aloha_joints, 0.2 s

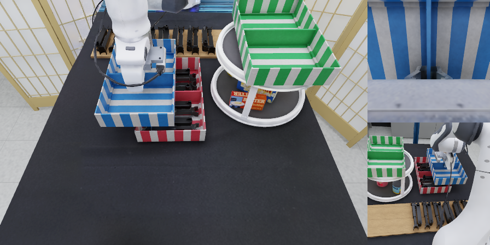R joints -10 35 3 -104 -4 139 -54, 644 -78 112, 0 0 -100, -100 -6 0, 5. Camera 1133 71 566, -59 -3 -81, -5 100 0
[-0.175, 0.613, 0.058, -1.822, -0.062, 2.430, -0.937, 0.06]

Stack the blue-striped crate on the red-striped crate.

[-0.110, 0.603, 0.075, -1.842, -0.072, 2.434, -0.863, 0.00]
